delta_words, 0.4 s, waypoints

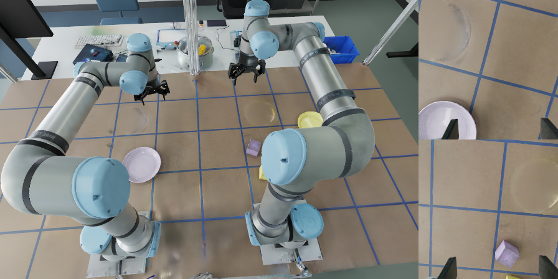R 152 691 682, 0 100 -5, 98 1 18, 87. L -249 753 630, -6 100 4, 94 5 33, 88. Camera 1038, 0 87 50, 100 0 0

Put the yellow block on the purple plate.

L right 136 down 44 near 61 tipnear 3 ccw 16 tipright 5
